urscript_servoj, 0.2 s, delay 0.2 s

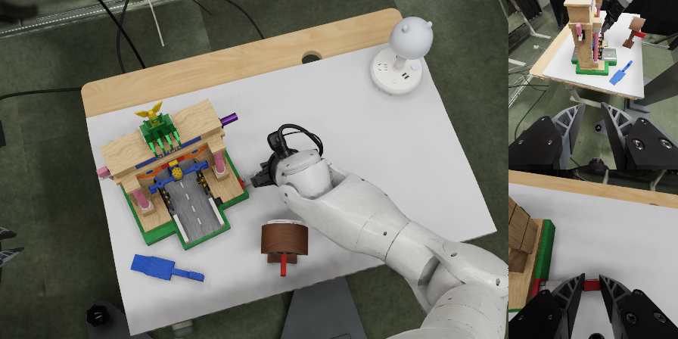R joints -68 -54 38 -80 65 36 -29, 464 -191 60, 50 7 -87, 18 -98 2, 22. L joints 53 -17 -33 -78 -30 -2 -62, 390 328 222, 15 -60 -78, -97 -24 0, 26. Camera 83 -37 1230, 31 -8 -95, -26 -96 0
servoj([-1.1794, -0.9388, 0.6695, -1.3939, 1.1344, 0.6224, -0.5024]) # right
rq_move(183) # right
servoj([0.9241, -0.2967, -0.5738, -1.3591, -0.5257, -0.0300, -1.0860]) # left
rq_move(171) # left

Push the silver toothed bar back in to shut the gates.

servoj([-1.1831, -0.9522, 0.6632, -1.4047, 1.1372, 0.6202, -0.4942]) # right
rq_move(255) # right
rq_move(169) # left
